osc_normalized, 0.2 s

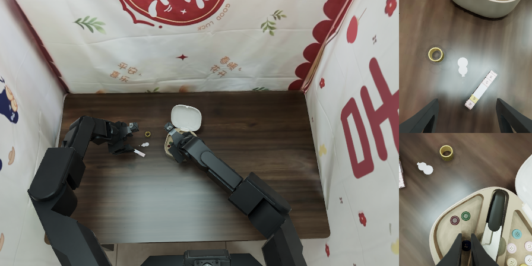R 533 93 57, 40 40 -83, 70 -72 -1, 9. L 546 260 58, 9 -50 -86, -98 -18 0, 59. Camera 56 24 1254, 40 -2 -91, -2 -100 1

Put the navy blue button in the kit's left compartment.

[0.002, -0.003, 0.001, 0.003, -0.003, 0.003, 0.94, 0.000, 0.000, 0.000, 0.000, 0.000, 0.000, -0.19]
